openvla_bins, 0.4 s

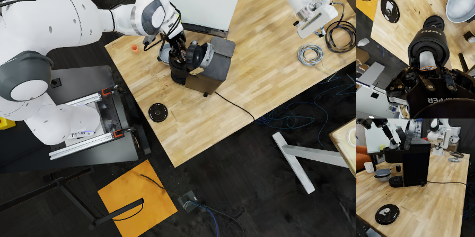R 24 -298 847, 37 41 83, 28 -90 32, 51. Camera 1126, 0 -7 -100

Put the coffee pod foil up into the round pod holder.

125 128 120 131 152 124 33
